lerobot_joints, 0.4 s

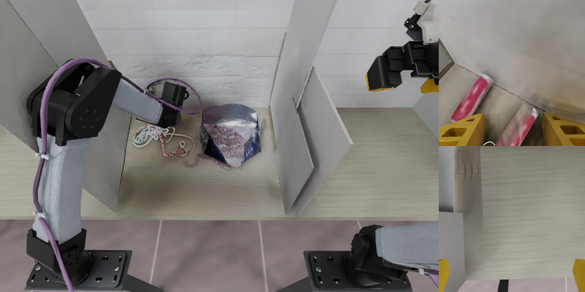R joints -14 78 97 -84 -5 -10, 273 -361 292, 43 -2 -90, -4 -100 0, 93. L joints -22 130 74 12 -47 -32, 516 228 13, 73 49 -48, 53 -85 -6, 41. Camera -81 -9 549, 62 1 -78, 0 -100 -1
{"right_j1.pos": -13.6, "right_j2.pos": 77.9, "right_j3.pos": 97.1, "right_j4.pos": -84.1, "right_j5.pos": -4.9, "right_j6.pos": -10.2, "right_grip.pos": 100, "left_j1.pos": -22.1, "left_j2.pos": 130.1, "left_j3.pos": 73.8, "left_j4.pos": 11.5, "left_j5.pos": -46.8, "left_j6.pos": -32.0, "left_grip.pos": 44}

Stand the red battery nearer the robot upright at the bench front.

{"right_j1.pos": -13.6, "right_j2.pos": 77.9, "right_j3.pos": 97.1, "right_j4.pos": -84.1, "right_j5.pos": -4.9, "right_j6.pos": -10.2, "right_grip.pos": 100, "left_j1.pos": -23.1, "left_j2.pos": 130.4, "left_j3.pos": 73.8, "left_j4.pos": 9.1, "left_j5.pos": -46.5, "left_j6.pos": -31.9, "left_grip.pos": 35}
